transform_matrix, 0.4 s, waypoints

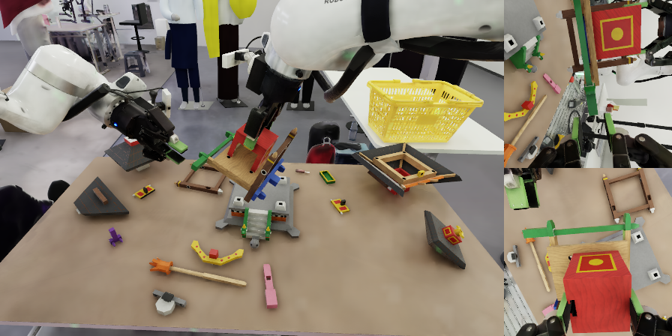R 441 15 281, 14 30 -94, 91 -42 0, 69. L 413 185 251, -40 -84 -36, -16 -33 93, 32. Camera -101 18 577, 82 1 -57, 3 -100 2
right matrix: 0.399 0.906 0.139 0.441 0.856 -0.423 0.297 0.015 0.328 0.001 -0.945 0.281; gripper: 0.069
left matrix: 0.902 -0.157 -0.403 0.413 -0.432 -0.327 -0.840 0.185 0.000 0.932 -0.363 0.251; gripper: 0.032

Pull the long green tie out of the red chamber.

right matrix: 0.399 0.907 0.138 0.441 0.857 -0.422 0.295 0.015 0.326 0.001 -0.946 0.281; gripper: 0.029
left matrix: 0.902 -0.147 -0.405 0.396 -0.431 -0.317 -0.845 0.150 -0.004 0.937 -0.350 0.239
